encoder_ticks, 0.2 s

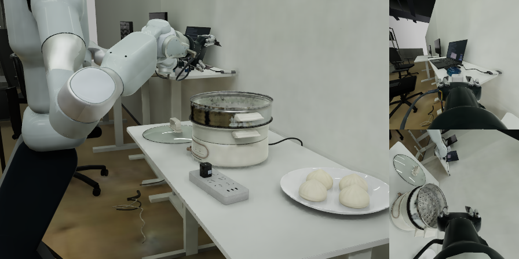R joints -56 41 9 134 -28 -21 -27, 488 -63 377, 80 56 -22, 36 -14 92, 70. L joints 32 -44 -4 -70 -63 2 -61, 622 691 253, 51 83 -22, 85 -53 0, 72. Camera -47 -1260 501, 35 90 -27, 93 -36 0
1407,2511,2147,3572,1733,1815,1745,70,2411,1553,2006,1248,1333,2070,1358,72

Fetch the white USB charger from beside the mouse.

1429,2533,2132,3577,1732,1777,1722,69,2405,1550,2009,1263,1339,2062,1368,71
